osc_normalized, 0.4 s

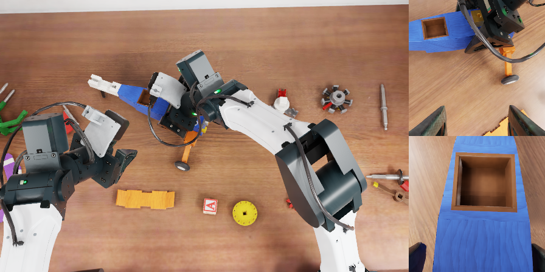R 409 100 76, 24 60 -77, 93 -37 0, 81. L 280 184 181, 52 -47 -72, -59 -80 9, 50. Camera 24 20 904, 36 0 -93, -3 -100 -1

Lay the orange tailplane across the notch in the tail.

[-0.063, -0.090, 0.124, 0.000, 0.000, 0.000, -0.73, -0.102, 0.021, -0.136, 0.240, 0.078, -0.380, -0.22]
